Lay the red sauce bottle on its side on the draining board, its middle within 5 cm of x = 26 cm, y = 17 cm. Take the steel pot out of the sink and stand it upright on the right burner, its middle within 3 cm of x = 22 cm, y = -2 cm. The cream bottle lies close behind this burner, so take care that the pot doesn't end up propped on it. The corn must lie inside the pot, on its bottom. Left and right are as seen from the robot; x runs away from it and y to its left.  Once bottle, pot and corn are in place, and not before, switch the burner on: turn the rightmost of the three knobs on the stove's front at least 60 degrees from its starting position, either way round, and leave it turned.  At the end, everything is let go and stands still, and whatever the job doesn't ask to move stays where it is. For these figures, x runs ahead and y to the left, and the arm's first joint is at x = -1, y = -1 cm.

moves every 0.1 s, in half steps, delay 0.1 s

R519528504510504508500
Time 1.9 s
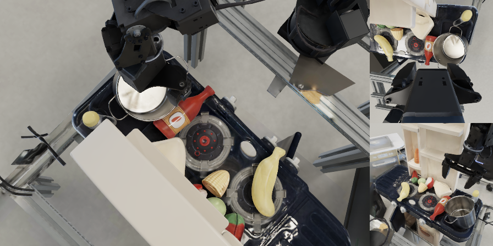C581 R494649286511598486575483436052

R542558503518508516500
R559570505524508517491
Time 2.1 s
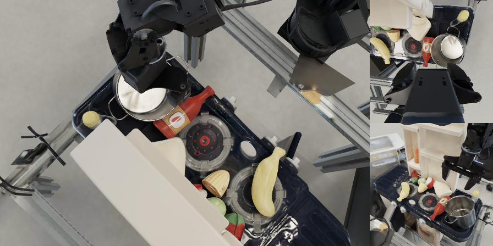C581 R494652287505599490574489433052

R559570505524508517491
R557570506522508517490
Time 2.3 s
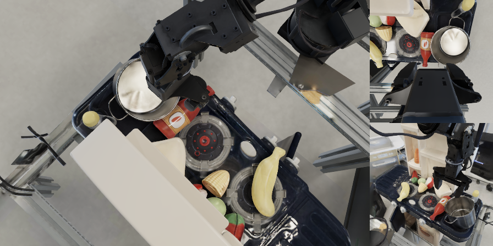C581 R500659287498600498571500429047

R557568506522506517495
R548556505519504512495
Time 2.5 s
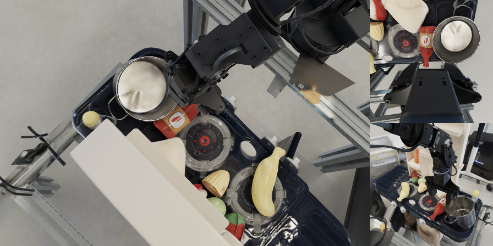C581 R504666287491599506567511426041

R538544506516500509500
R522526505509500504500
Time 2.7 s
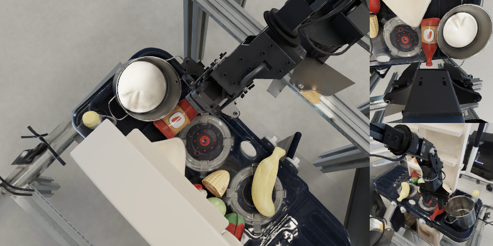C581 R508670288486598512564518426039

R513514503
R507508503
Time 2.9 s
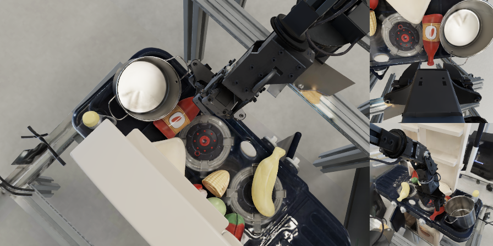C581 R509671288484598513564521426038

R507508503
R507506503
R507506503
R505506503
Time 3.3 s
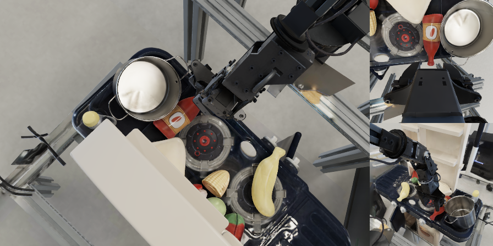C581 R510672288484598514564521426038

R505504503
hold
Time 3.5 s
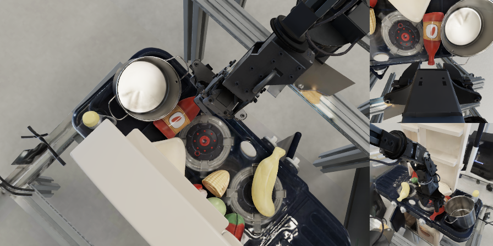C581 R510672288485598514565521426038

hold
hold
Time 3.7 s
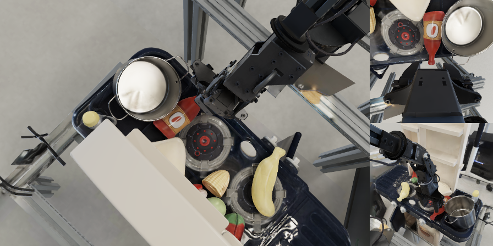C581 R510672288485598514565521427038

hold
R495530505
R490558510
R495564513
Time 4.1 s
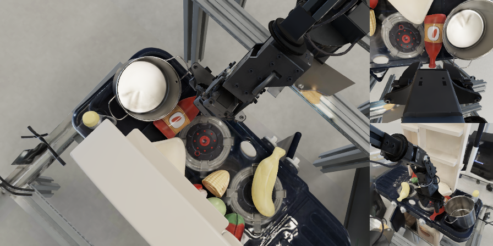C581 R509676287483598513565521427038

R497546513
R496530509
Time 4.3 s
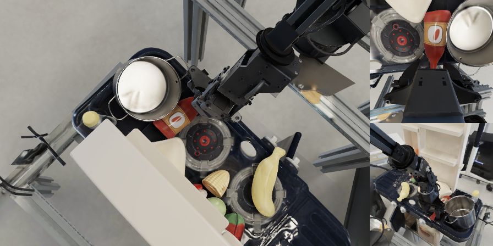C581 R509682288484598513566521427038

R497516507502500500463
R498506502500500500463
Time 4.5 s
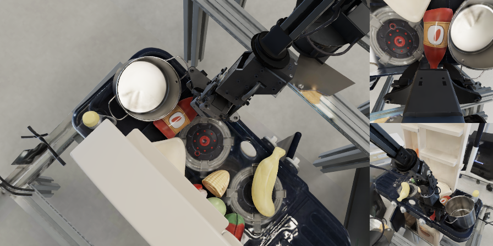C581 R509684289484598513566521428031

R499506506502502498476
R500502502502500498485
